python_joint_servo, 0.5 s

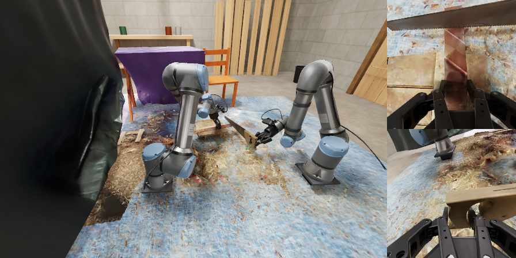R joints -49 -121 -152 36 146 -34, 221 -165 126, -31 83 -47, 94 19 -28, 39. L joints -112 -120 -108 -26 71 52, 507 28 90, 12 -40 -91, -97 -22 -3, 42. Camera -596 306 780, 84 -5 -54, -6 -100 0
right.servo_j([-0.853, -2.110, -2.646, 0.623, 2.540, -0.595])
right.gripper.move(0.039)
left.servo_j([-1.958, -2.090, -1.890, -0.456, 1.243, 0.906])
left.gripper.move(0.042)

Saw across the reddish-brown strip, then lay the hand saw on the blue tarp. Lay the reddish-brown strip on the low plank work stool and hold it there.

right.servo_j([-0.789, -2.153, -2.726, 0.819, 2.503, -0.508])
right.gripper.move(0.000)
left.gripper.move(0.002)
